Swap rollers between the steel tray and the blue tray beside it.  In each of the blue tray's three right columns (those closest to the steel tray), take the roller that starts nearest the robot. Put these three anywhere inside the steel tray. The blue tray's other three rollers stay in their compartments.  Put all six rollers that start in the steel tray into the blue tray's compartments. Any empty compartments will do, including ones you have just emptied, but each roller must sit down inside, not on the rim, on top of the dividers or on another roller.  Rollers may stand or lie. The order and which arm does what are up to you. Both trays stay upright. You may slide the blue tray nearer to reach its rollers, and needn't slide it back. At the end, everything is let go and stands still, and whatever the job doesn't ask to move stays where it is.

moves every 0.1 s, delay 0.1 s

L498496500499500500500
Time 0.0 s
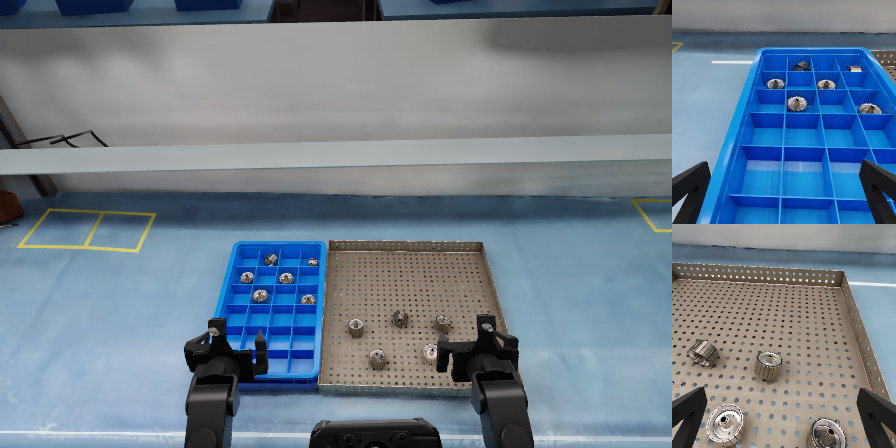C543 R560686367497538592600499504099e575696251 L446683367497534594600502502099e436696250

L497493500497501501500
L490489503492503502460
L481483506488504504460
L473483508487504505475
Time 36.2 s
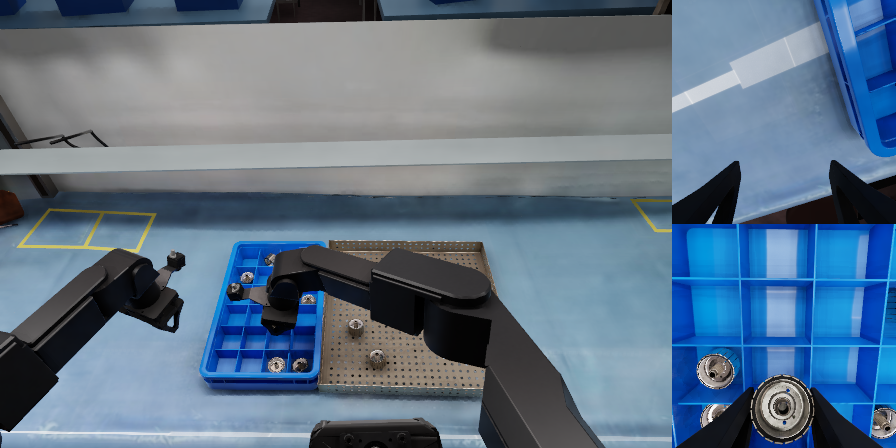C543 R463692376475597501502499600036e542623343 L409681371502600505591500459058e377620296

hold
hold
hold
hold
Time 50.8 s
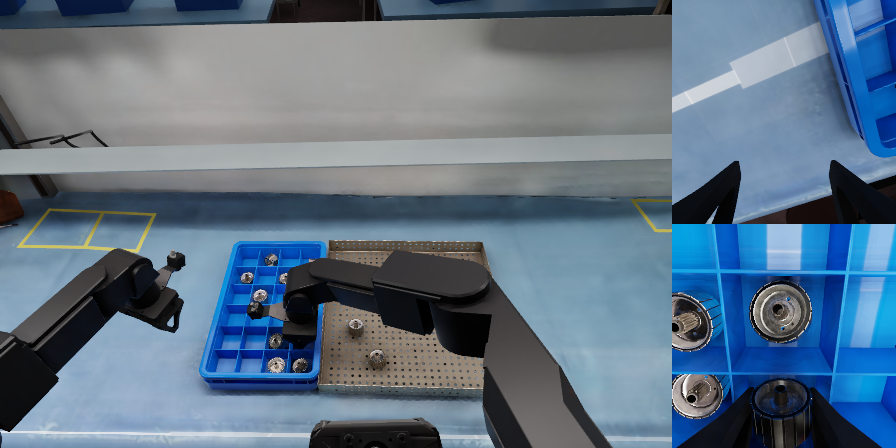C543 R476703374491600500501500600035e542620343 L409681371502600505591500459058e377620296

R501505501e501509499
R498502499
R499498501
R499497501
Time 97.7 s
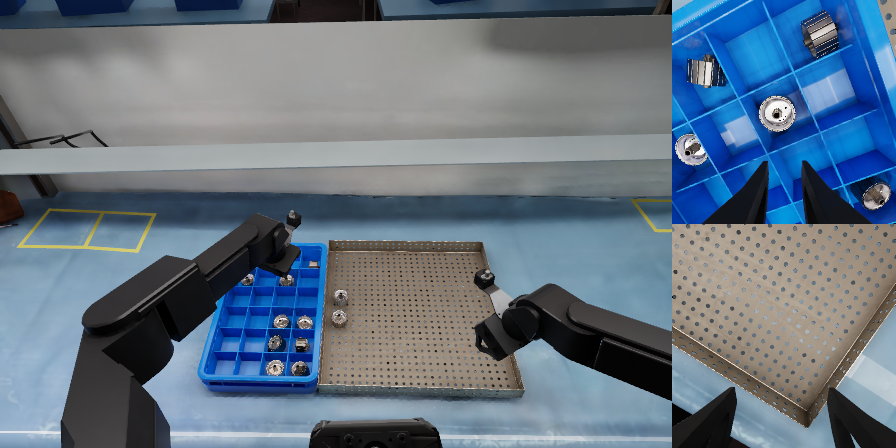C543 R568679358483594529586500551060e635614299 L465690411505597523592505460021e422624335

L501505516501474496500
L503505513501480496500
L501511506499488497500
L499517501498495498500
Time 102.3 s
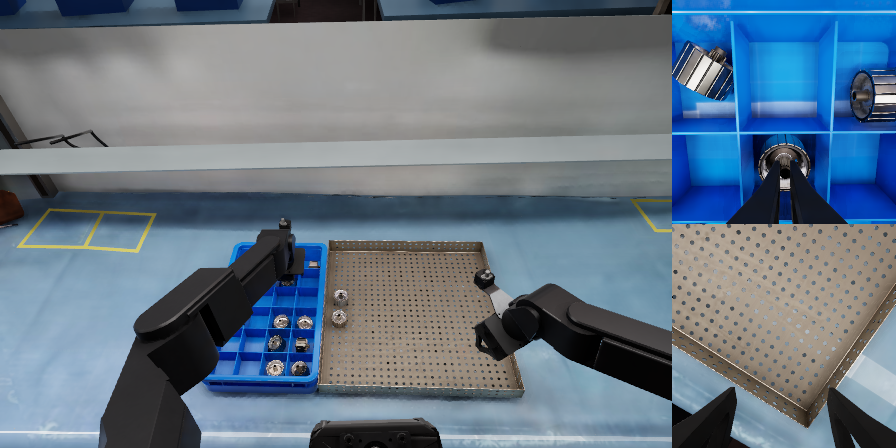C543 R568679358483594529586500551060e635614299 L466703417501597526600499496006e434632338

L501470502
L501453504
L499450510505502500494
L496457512505501500494
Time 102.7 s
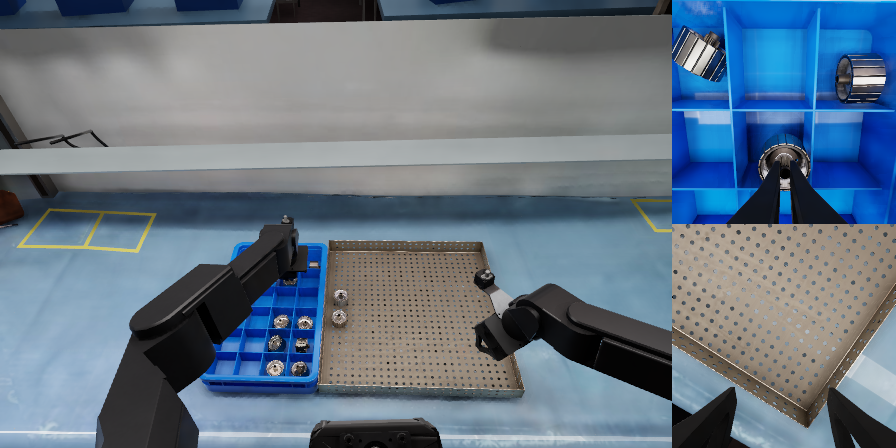C543 R568679358483594529586500551060e635614299 L468697415502597523600499497006e433630338

L494478506
L493488504
L493489505
L493489505
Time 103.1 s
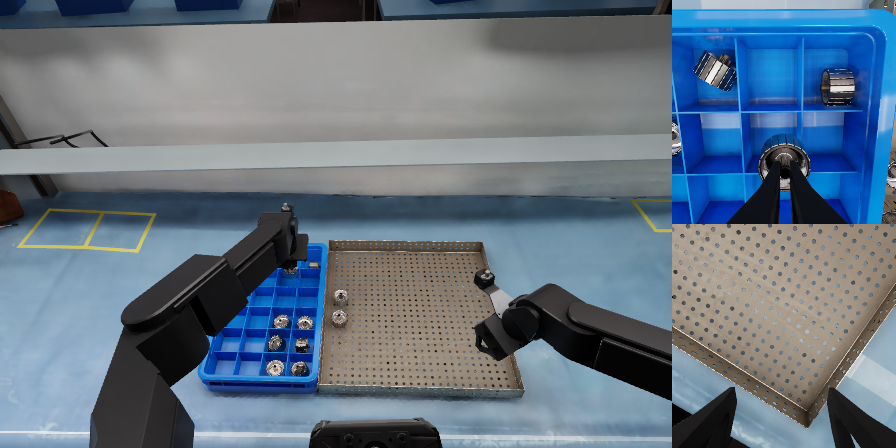C543 R568679358483594529586500551060e635614299 L469691416502597524600499496006e432627338

L492490505
L492490505
L494490505
L497492504
L500496501
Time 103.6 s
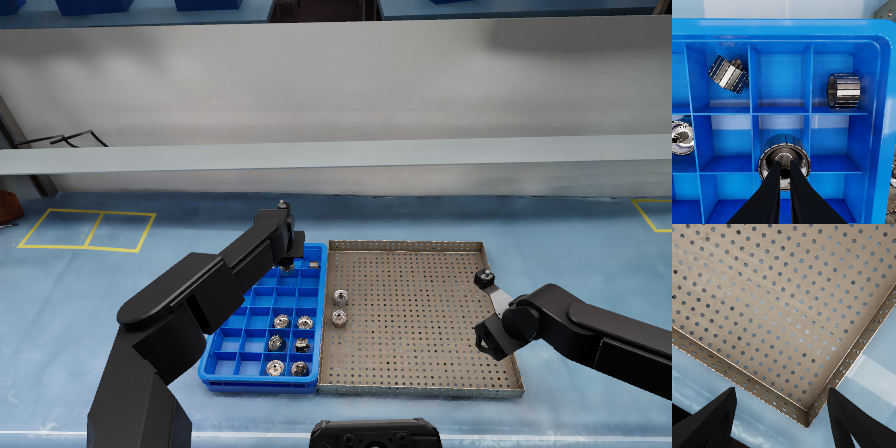C543 R568679358483594529586500551060e635614299 L467689417502597525600499496006e431626338

hold
hold
L498501500
hold
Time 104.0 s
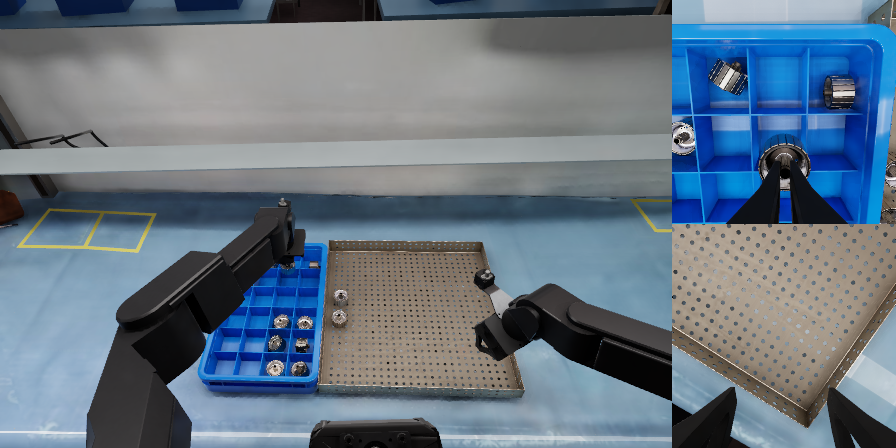C543 R568679358483594529586500551060e635614299 L467688417502597526600499496006e430626338

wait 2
L504496498500502500494
L508490496500504500494
L530486487501513500494
L548483480502521500494
L566488472501528499494
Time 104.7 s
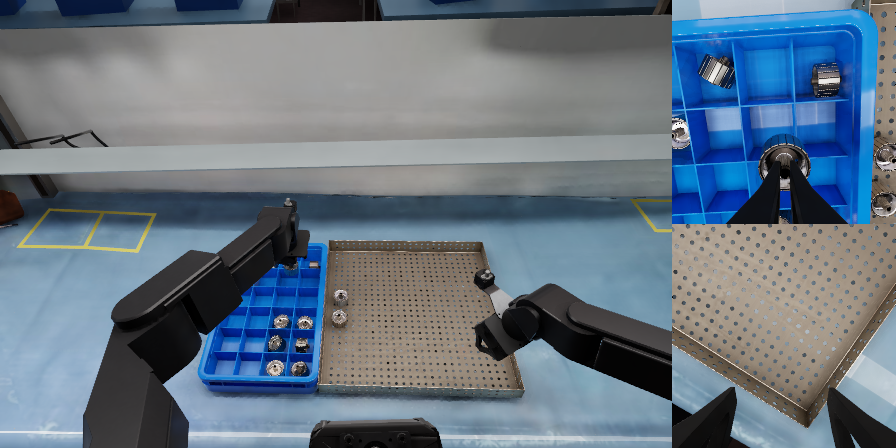C543 R568679358483594529586500551060e635614299 L472686414503597525599500486006e430625338

L572493469501529499494
L572499469501528499494
L578502467501530499494
L561519473500522499494
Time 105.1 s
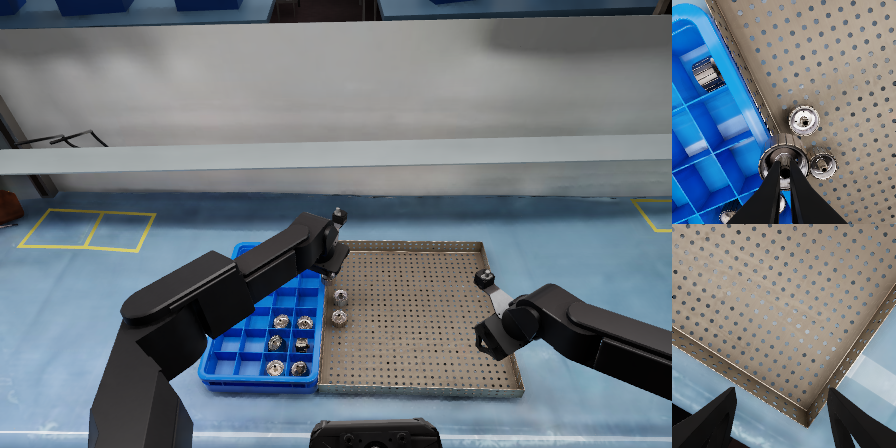C543 R568679358483594529586500551060e635614299 L495684403513597522587500450006e433625339

L542535480500515499494
L520549487498507500494
L505560490496500501494
L501544494497499501494
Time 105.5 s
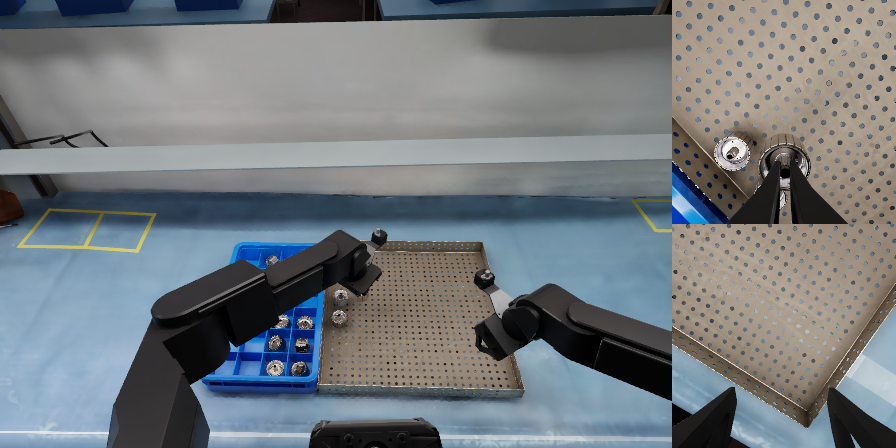C543 R568679358483594529586500551060e635614299 L510694398518596522575501434006e441629340

L504526494
L508511496
L510506495
L510506494
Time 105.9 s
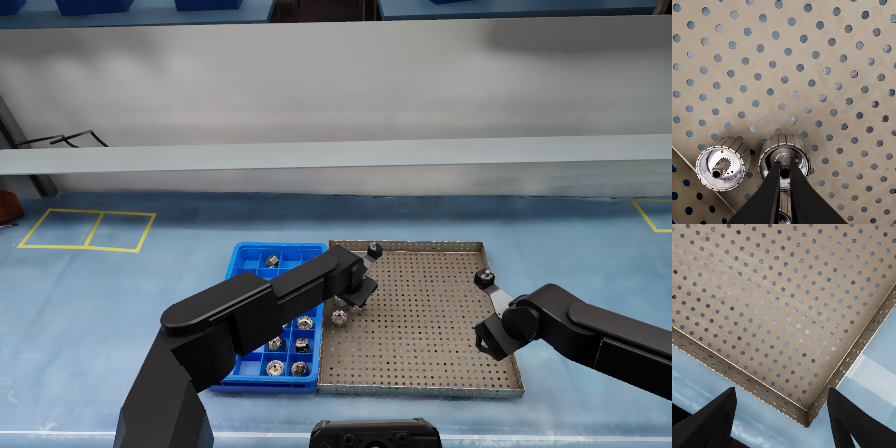C543 R568679358483594529586500551060e635614299 L508702398516596521576501435006e443633339

L509506494
L509506494
L509506495
L507506495
L503504496
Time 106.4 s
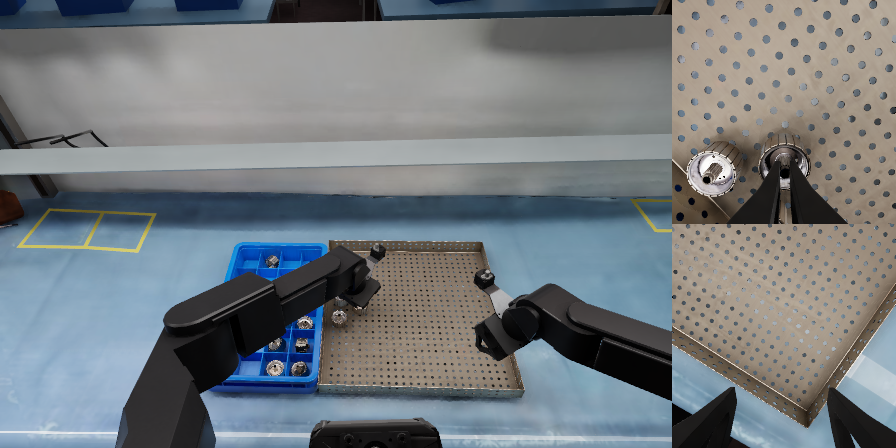C543 R568679358483594529586500551060e635614299 L510703398517596520576500435006e444633339

hold
hold
hold
L500500500500500500514
L500500500500500500514
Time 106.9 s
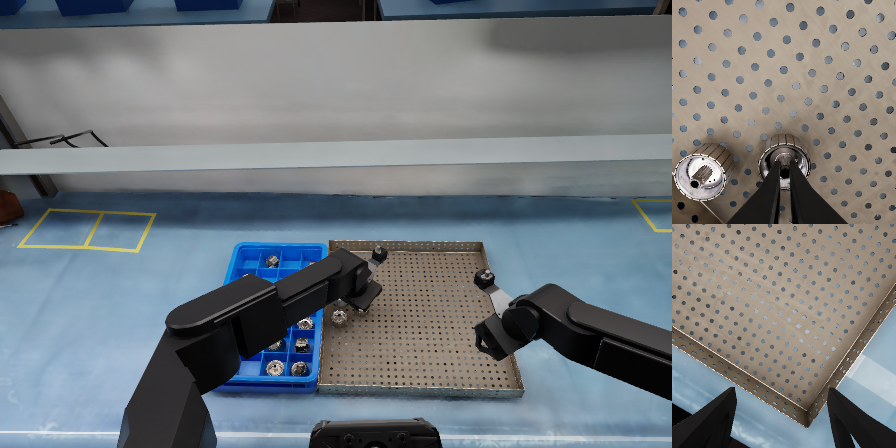C543 R568679358483594529586500551060e635614299 L510704397517597520576500434006e445634339

L500500500500500500512
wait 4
L500496500
L499491500
L497470501
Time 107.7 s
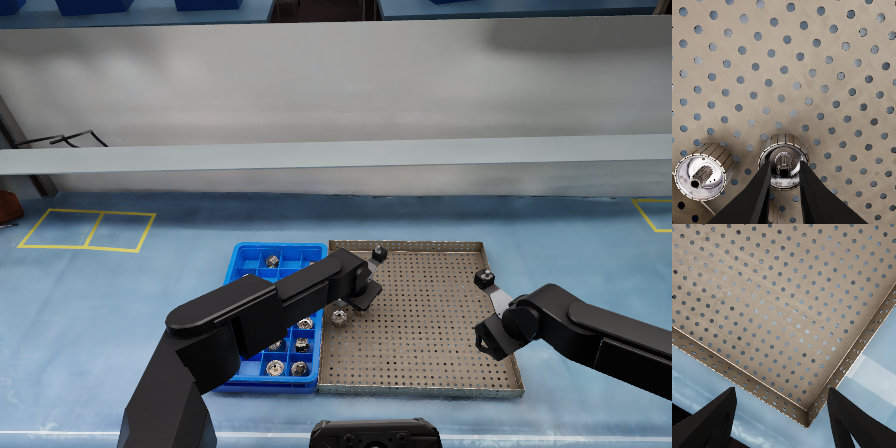C543 R568679358483594529586500551060e635614299 L510704397517597519576500435019e444633339

L498450501
L481437503503498498500
L465435502504497497500
L446458493503497497540
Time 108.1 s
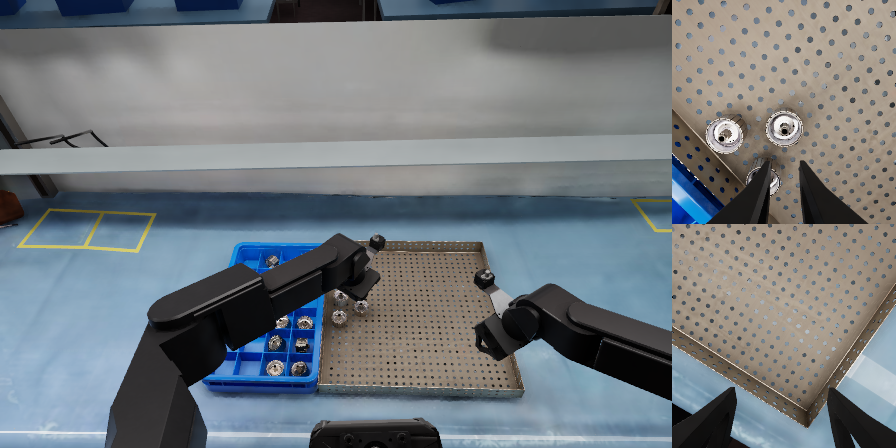C543 R568679358483594529586500551060e635614299 L506690395516597519577500436019e437629339

L437477488503496498540
L435489484502495498526
L437493482502495498506
L437499479500496498500
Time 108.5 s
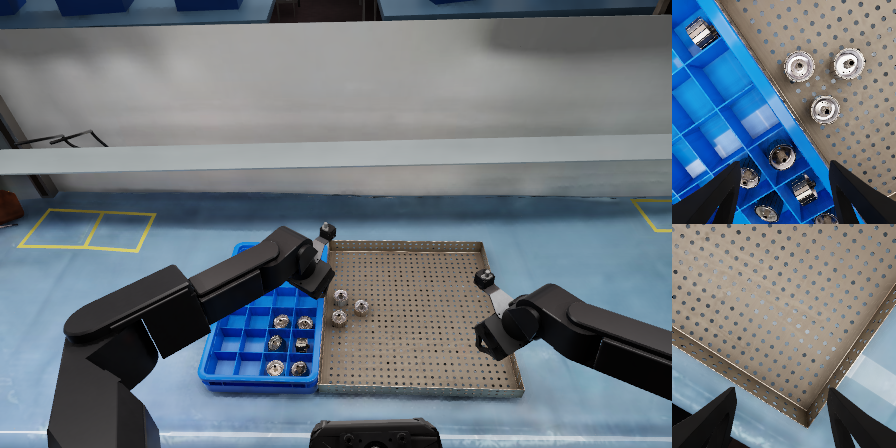C543 R568679358483594529586500551060e635614299 L484681392515596524581502441058e415624332

L436500479500496498500
L434498482501494498500
L434498482501494498500
L435499481500495498500
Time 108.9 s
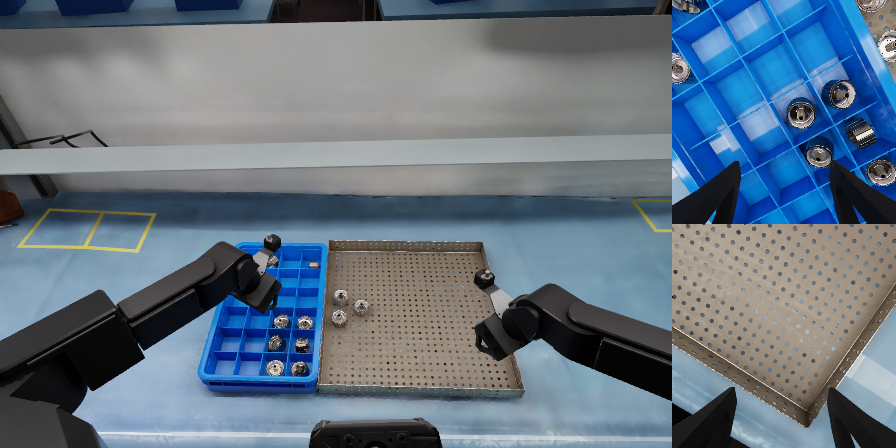C543 R568679358483594529586500551060e635614299 L455681384515595527585502448058e393623316

L434499481500494498500
L433498483501493498500e466495454
L432498483501493498500e470494454
L438499485501493499500
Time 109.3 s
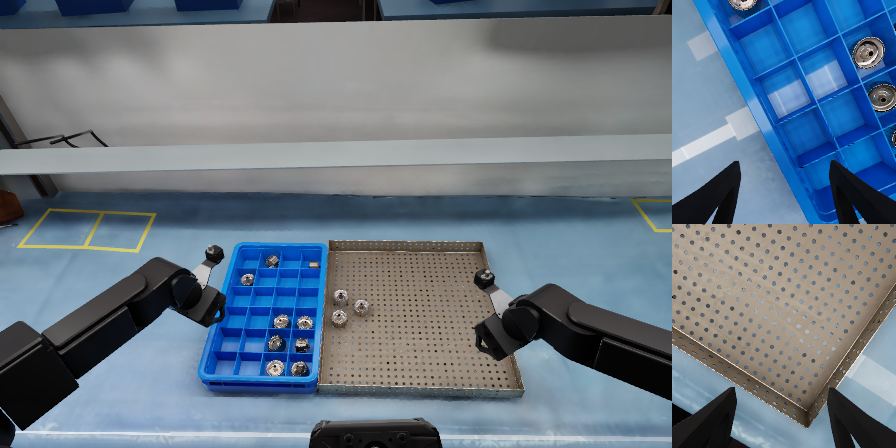C543 R568679358483594529586500551060e635614299 L429681376515594529588501453058e379620299

L442498487501493499500
L460498493501495499500
L474500495499496500500
L491499499
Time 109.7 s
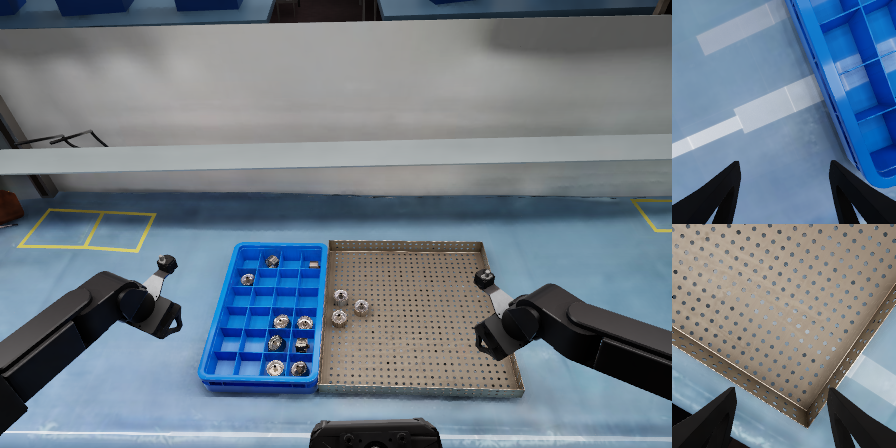C543 R568679358483594529586500551060e635614299 L412681372514594532591501458058e372616288

L498499499
hold
hold
hold
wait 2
